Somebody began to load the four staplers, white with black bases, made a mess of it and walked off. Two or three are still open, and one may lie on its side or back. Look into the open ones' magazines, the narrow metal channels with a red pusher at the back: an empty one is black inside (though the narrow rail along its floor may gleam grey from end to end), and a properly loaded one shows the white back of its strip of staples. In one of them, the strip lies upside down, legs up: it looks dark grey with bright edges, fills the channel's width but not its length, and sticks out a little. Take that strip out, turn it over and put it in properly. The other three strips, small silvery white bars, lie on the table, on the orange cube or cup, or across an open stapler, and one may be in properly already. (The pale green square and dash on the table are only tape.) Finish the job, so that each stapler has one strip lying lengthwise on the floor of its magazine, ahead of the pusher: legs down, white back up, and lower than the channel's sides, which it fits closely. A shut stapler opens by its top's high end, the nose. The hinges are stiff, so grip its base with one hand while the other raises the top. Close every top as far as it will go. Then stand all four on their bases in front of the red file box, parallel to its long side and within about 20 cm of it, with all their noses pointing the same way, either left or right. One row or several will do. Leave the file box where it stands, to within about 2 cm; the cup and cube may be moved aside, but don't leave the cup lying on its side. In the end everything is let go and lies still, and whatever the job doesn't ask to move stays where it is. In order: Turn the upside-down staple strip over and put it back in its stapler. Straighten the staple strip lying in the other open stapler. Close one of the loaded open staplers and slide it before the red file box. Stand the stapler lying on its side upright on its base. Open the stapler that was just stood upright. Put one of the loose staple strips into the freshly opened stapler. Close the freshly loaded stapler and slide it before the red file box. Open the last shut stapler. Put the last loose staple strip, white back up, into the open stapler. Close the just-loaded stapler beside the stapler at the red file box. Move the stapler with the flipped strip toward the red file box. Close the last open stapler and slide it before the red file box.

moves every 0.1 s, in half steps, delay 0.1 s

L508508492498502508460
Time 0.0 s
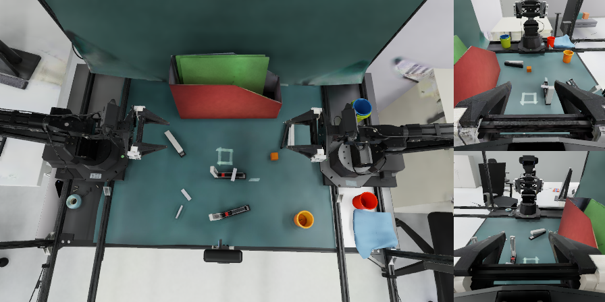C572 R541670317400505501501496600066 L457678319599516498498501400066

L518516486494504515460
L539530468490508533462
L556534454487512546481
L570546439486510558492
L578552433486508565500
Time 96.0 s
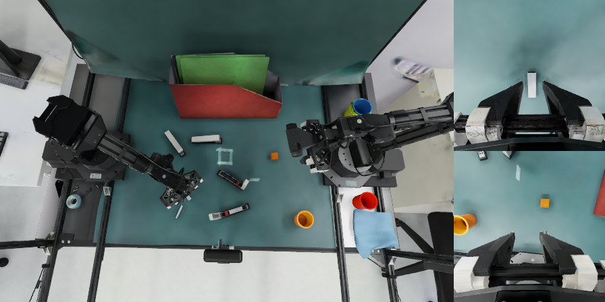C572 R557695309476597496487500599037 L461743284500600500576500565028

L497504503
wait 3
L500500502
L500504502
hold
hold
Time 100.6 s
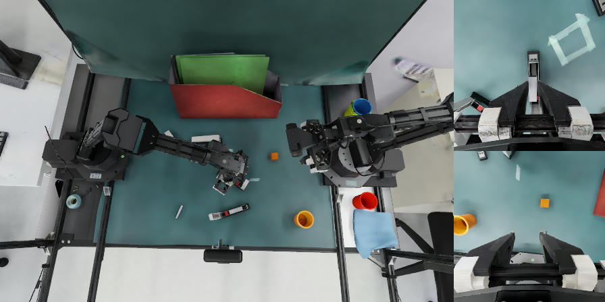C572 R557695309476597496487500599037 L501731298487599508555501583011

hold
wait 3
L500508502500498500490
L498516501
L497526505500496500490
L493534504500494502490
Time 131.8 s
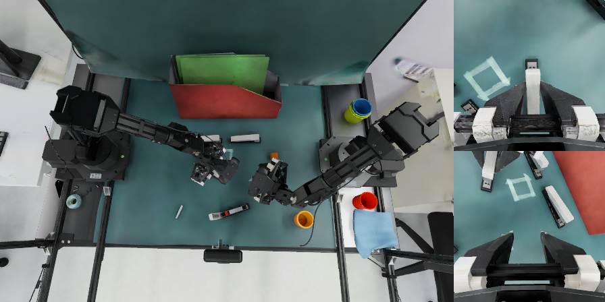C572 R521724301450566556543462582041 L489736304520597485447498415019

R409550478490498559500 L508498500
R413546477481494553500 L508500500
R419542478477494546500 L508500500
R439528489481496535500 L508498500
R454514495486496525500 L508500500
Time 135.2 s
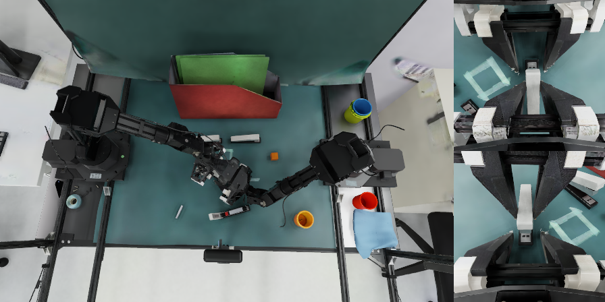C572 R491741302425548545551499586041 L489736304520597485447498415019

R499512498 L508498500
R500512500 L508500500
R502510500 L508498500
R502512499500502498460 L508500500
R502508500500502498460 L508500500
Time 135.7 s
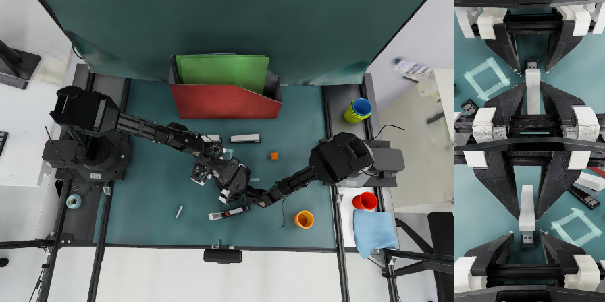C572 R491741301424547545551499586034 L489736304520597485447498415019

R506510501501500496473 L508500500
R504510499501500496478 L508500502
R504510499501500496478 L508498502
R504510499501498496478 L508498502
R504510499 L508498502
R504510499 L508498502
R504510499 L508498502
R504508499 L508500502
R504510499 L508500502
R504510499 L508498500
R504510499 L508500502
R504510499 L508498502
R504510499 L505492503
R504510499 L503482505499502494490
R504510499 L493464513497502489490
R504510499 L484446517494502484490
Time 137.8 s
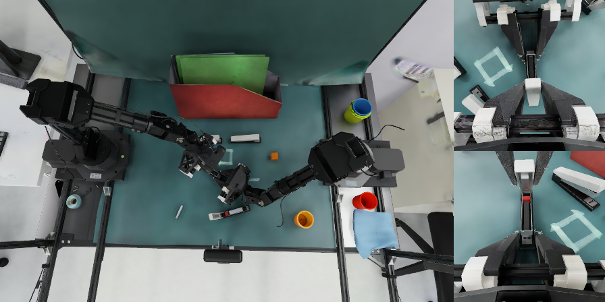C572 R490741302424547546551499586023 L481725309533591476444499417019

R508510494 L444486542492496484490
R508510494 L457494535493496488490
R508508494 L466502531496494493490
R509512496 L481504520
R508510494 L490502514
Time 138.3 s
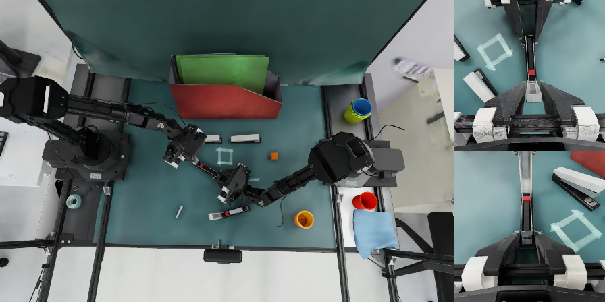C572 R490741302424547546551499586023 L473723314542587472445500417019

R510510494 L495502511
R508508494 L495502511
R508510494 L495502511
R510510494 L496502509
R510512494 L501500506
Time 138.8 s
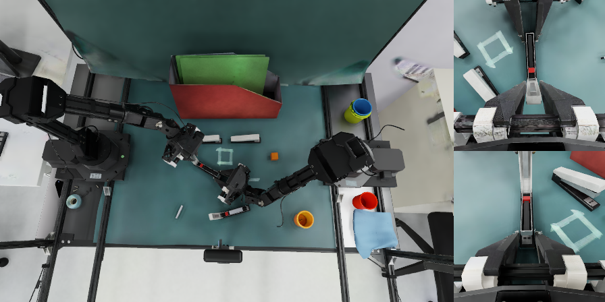C572 R490741302425547546551499586023 L472723314542587472445499416018

R509510496 L501502506
R508508494 L501502506
R507508496 L501500506
R507510496 L501500504
R507510496
R506508493
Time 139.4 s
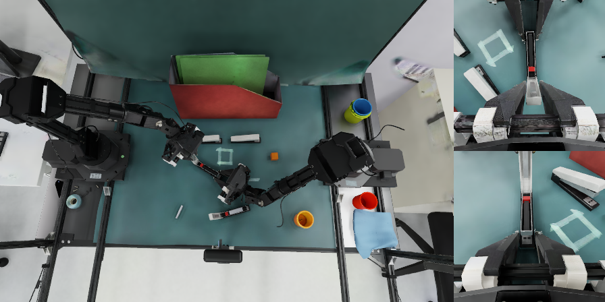C572 R490741303425547546552499586023 L472723315541587472445499416018

R507508496
R507508496500500498520 L501500502500500500521
R507508496500500498520 L500500500500500500521
R506506493500498498516 L500500498500500500516
R504506491 L501498488
R509502490 L501494488
R512498486 L498490491
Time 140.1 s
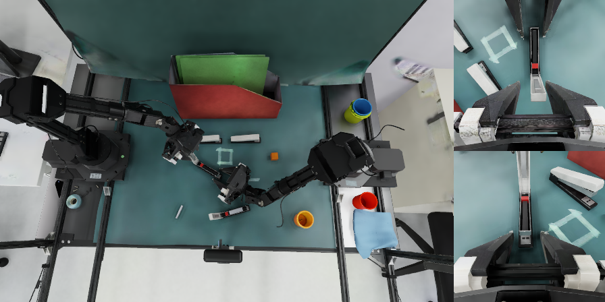C572 R490741303425547547553499585040 L471724317541587474446500416038

R524488477 L493474496
R536480472 L486460499500504498500
R549464475506498493500 L479446495509518496490
R560452482511500488500 L476440490518530494490
R568434498520504478500 L477442470529550493494
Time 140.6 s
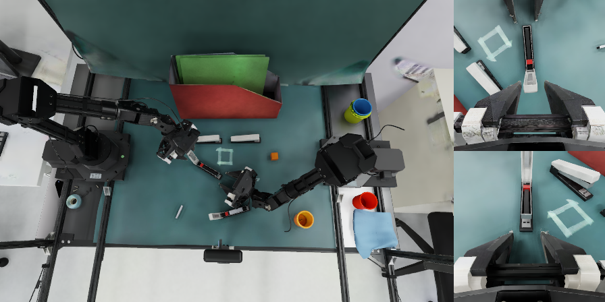C572 R498740298427550546550494586041 L467719316539588473440502420032

R573420512524506471500 L479448450537568492500
R579416523522504462500 L484474422536578496500
R584416527517504455500 L484498406534582504500
R586416529507502452500 L486528388530580511500
R588420526500500451500 L489550376528580519500
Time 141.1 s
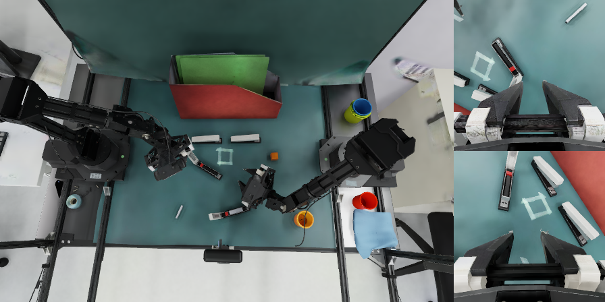C572 R517725301447564556539460583041 L461716301522595480406515468028

R590422526487496452500 L490564370528578519500
R590426526479494450500 L489568368529578517500
R588426529468490455500 L489562376528572513500
R588428528462486460500 L491556385524566510500
R588428528454482468500 L497538411517548504500
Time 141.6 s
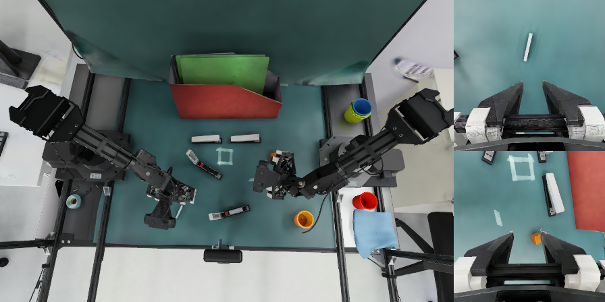C572 R536712304469585543514460590041 L457731277501600494402502520028

R587428525450478476500 L500524434510534500500
R579434521451478488500 L505506462504518499500
R574442518453480497500 L507496479501508496500
R552456513464486504500 L507488487
R537468509474492506500 L505488487
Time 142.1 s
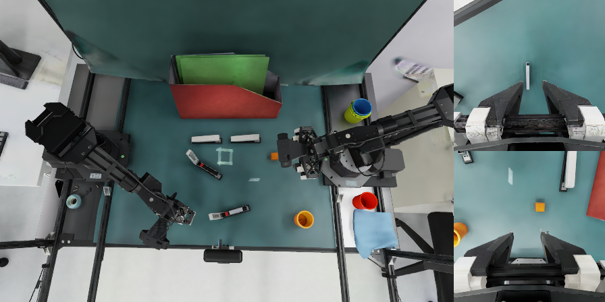C572 R554698308478597506489491599041 L456737268497600501407497538028

R517484506485498504500 L505488487
R505492503493502502500 L505488487
R499498504 L505490489
R497498503 L501492494
R497498505 L503494497
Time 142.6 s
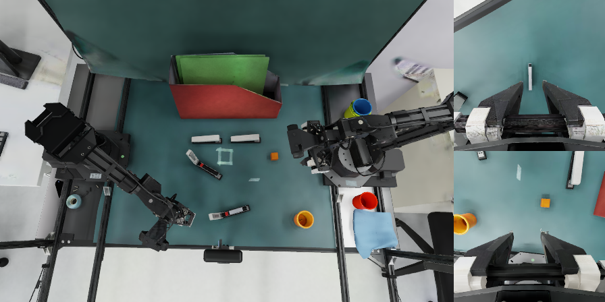C572 R557696308476597497486500599041 L457736266498600501408498539028

R497498503 L502496499
R497500505 L502496499
R497498503 L500496498
hold
hold
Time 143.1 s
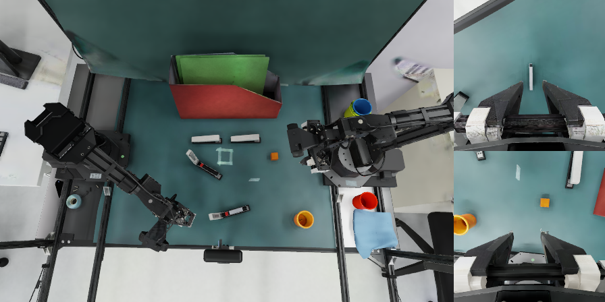C572 R557696309476597497487500599041 L457736266499600501408499539028

hold
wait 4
L500500502500490500536
L500500502500480502536
L501500502500456502523
L503500503500438500506
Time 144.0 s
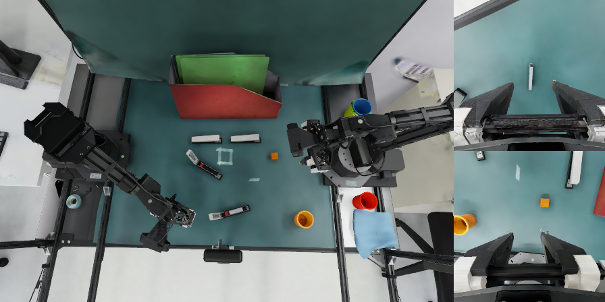C572 R557695309476597497487500599041 L457735266499600501405499530061

L505500503500420500500
L505500505500414500500
L507500506500410500500
L509500506500408500500
L508500508500408500500
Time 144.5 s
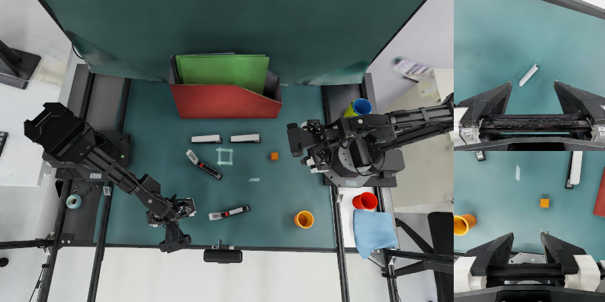C572 R557695309475597497487500599041 L456735267499600500409499459064

L508500508500408500500
L508500508500416500500
L510500509500422500500
L510500509500442500500
L510502509500458500500
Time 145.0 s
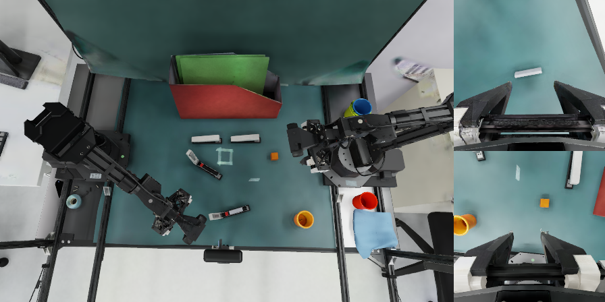C572 R557695309475597497487500599041 L456735267499600500447500415064

L508502508500478500500
L506502508500490500500
L506502508
L506502508
L506502508
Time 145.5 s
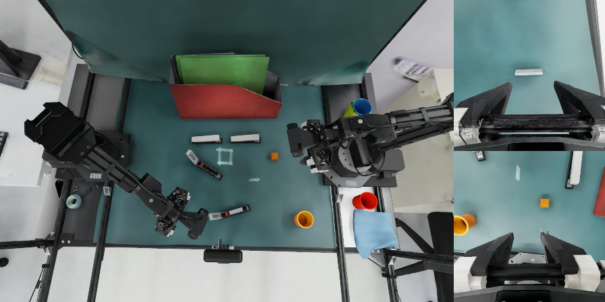C572 R557695309475597497487500599041 L456734267499600500459500409064

L507502506
L505502505
L503502503
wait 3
L506508501
L510514502
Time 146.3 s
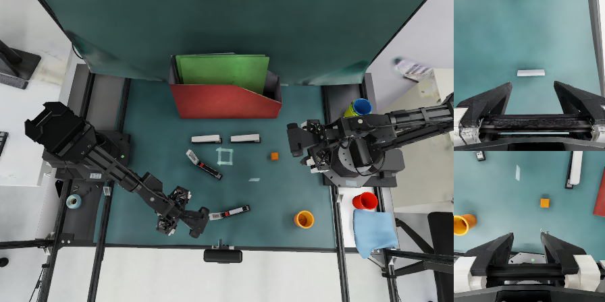C572 R557695309475597497487500599041 L457734268499600500460500408064

L512520503500498500500
L512524503
L506526501
L502524500
L500520500
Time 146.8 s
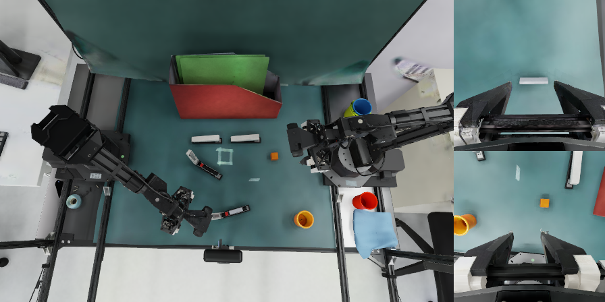C572 R557695309475597497487500599041 L459738268500600500462500408064

L496518501
L495512503
L495508505
L493508504
L493508504
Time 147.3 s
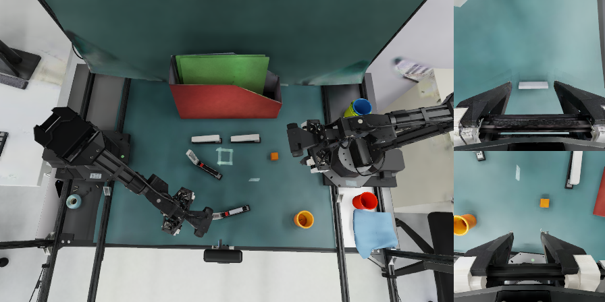C572 R557695309475597497487500599041 L460740268500600499462499408064

L493508504
L493506504
L495504503
L495504503
L495502503
hold
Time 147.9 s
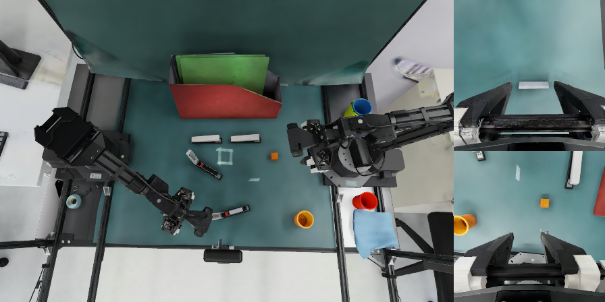C572 R557695309475597497487500599041 L459741268500600500461500408064

hold
hold
hold
L500498500500498500460
L500500500500500500460
L500498500500500500460
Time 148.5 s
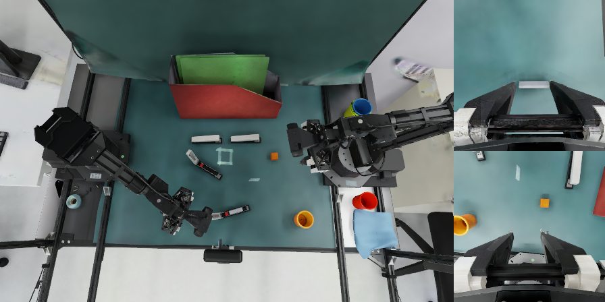C572 R557695309475597497487500599041 L459741268499600500461500408032

L500500500500500500468
L500498500500500500481
hold
hold
hold
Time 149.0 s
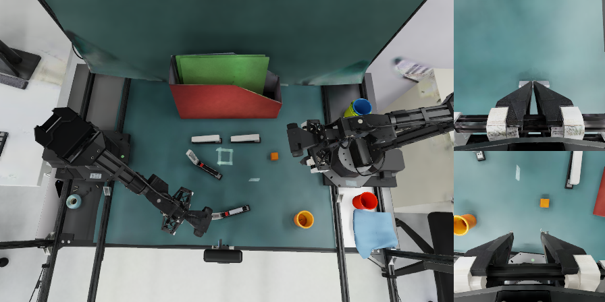C572 R557695309475597497487500599041 L459741268499600500461500408000

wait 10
L502500499500500500540
L502500499500500500540
L500500498498500500540
L500500498500500500534
L502500499500500500521
L500500500500500500509
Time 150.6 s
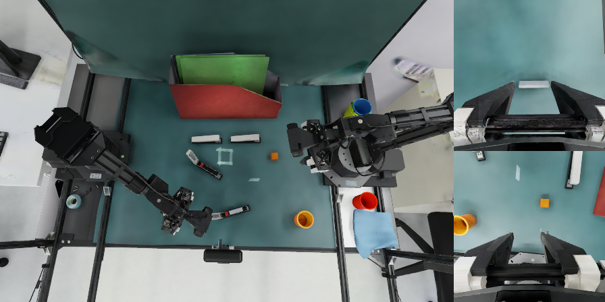C572 R557695309475597497487500599041 L459741268499600500461500408063

hold
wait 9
L498502500
L494502501
L490508500
L485512501500502500500
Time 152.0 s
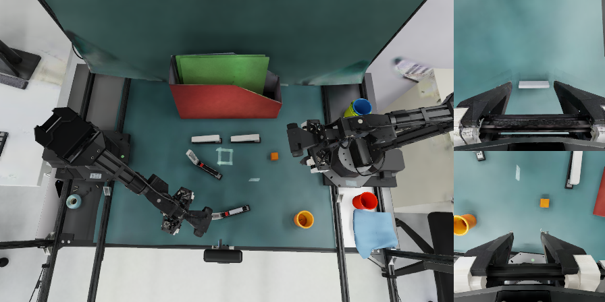C572 R557695309475597497487500599041 L459741268499600500461500408064

L488514499
L490512500
L492508498
L490508498
L490508500
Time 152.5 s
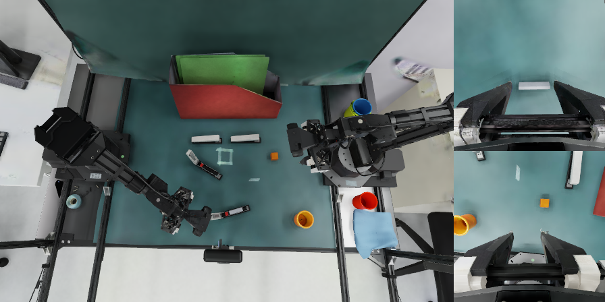C572 R557695309475597497487500599041 L459742269500600499461499408064

L490508498
L490508500
L492506500
L494502499
L496502499
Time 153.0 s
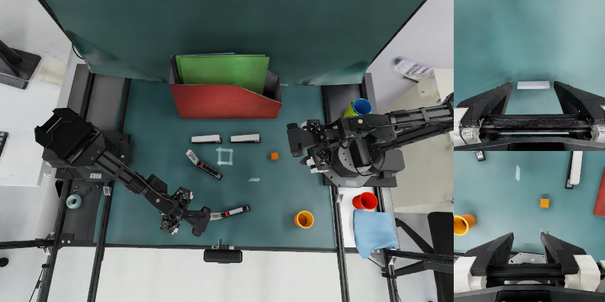C572 R557695309475597497487500599041 L458743269499600500461499408064

hold
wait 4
L502500500500500500460
L502500500500500500460
L500500502500502500460
L500500500500500500460
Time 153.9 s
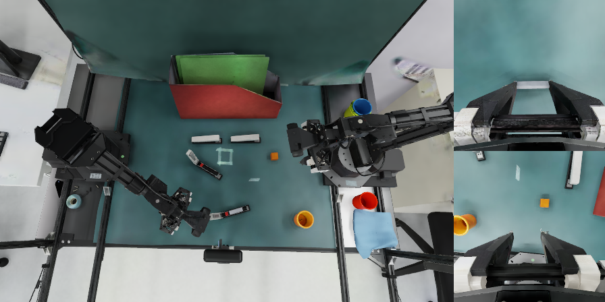C572 R557695309475597497487500599041 L457743269499600500460500408047

L500500500500500500460
L500498500500502500460
hold
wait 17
L500494500499504498490
L502488500497510495490
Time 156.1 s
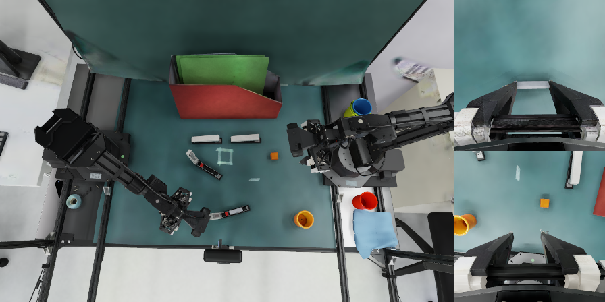C572 R557695309475597497487500599041 L457743269499600500459500409047

L502484499490518483490
L502482499482524471490
L502486499477524459490
L502490499474520455490
L501494496472512456490
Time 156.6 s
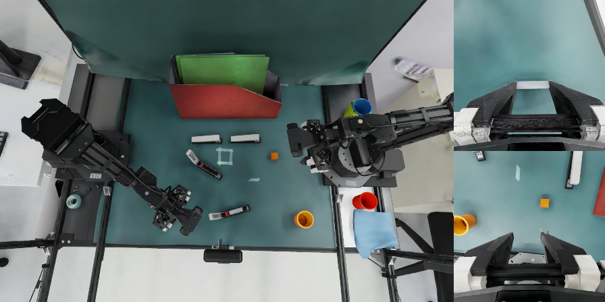C572 R557695309475597497487500599041 L458741268519597486445499417047

L502498499471506458490
L500502500473502460490
L502502500474500463490
L501502502476498463490
L501504502478498464490
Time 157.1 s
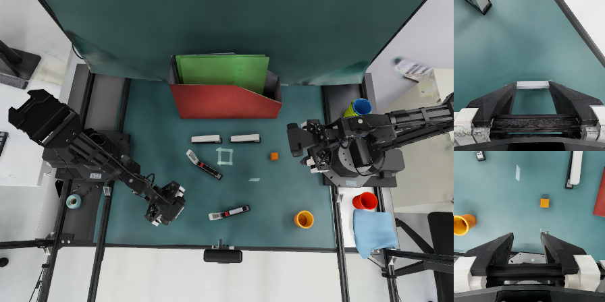C572 R557695309475597497487500599041 L458741268544584468441500419047

L501506502479498466490
L500510502480500471490
L496514501483500475490
L494516501484500480490
L493518502490498489490
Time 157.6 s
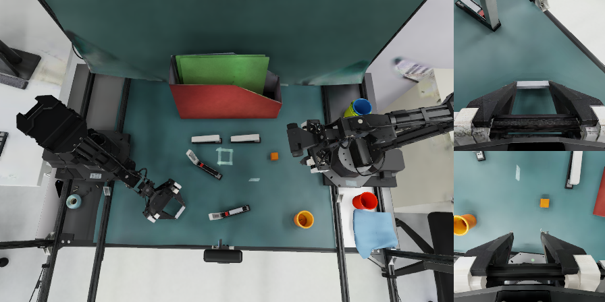C572 R557695309475597497487500599041 L459741268564563455442502419047

L494516501495500497490
L493516502
L493514504
L493512504
L495510505
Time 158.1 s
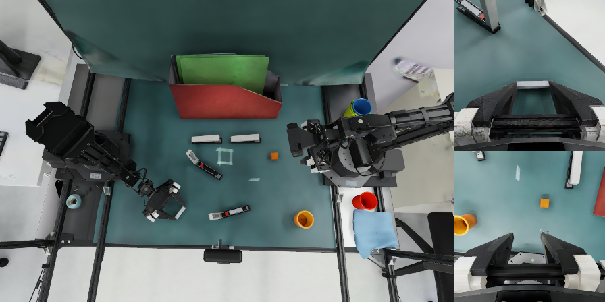C572 R557695309475597497487500599041 L459741267565560453441502419047

L495510505
L495512505
L495508503
L498504501
hold
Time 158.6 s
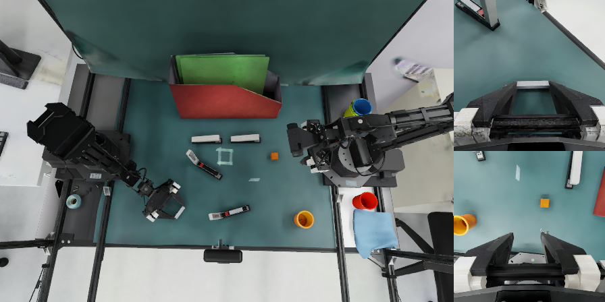C572 R557695309475597497487500599041 L459743267565561454441501419047

hold
hold
L498502501500500500516
L500502502500500500516
L500500500500500500513
hold
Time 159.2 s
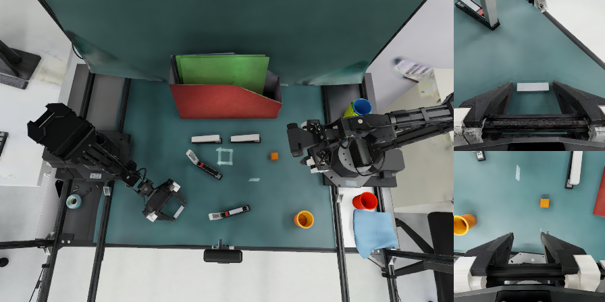C572 R557695309475597497487500599041 L459743267565560454441501419061

hold
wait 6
L500492500
L500486500
L500472498506504499467
L503462497513510497467
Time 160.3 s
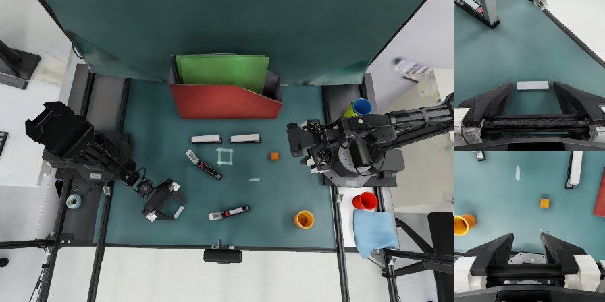C572 R557695309475597497487500599041 L458742268564563455441501419050

L503464495530524495479
L506466491541536493482
L510474486550548496482
L512478484558556498482
L512480484559562502490
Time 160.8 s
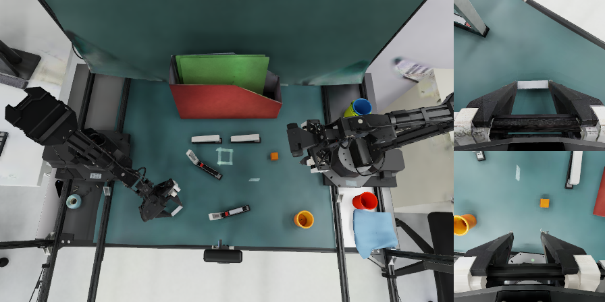C572 R557695309475597497487500599041 L456739269553575461423522440047

L512480484558566506490
L508482483555570509490
L509482482550572514490
L507486481549574520490
L507486481547576526490
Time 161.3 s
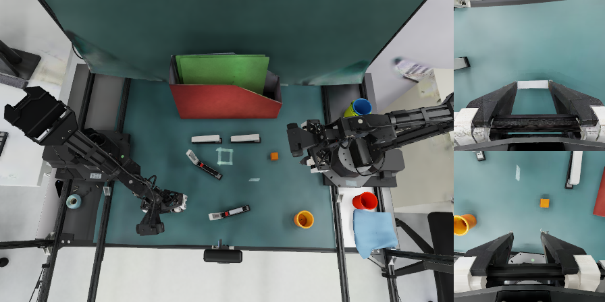C572 R557695309475597497487500599041 L456738268524595481404527509047

L506486483541572526490
L506486483535568527490
L510484484521550522490
L510486486515536516490
L512486484504518507490
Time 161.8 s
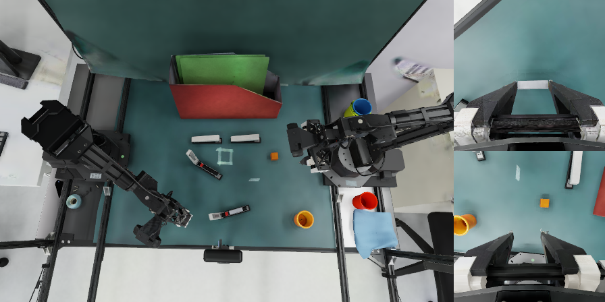C572 R557695309475597497487500599041 L455738267500600499415501553047

L512486484500508500490
L510490486
L510488484497504497490
L510488486
L510488484497504497490
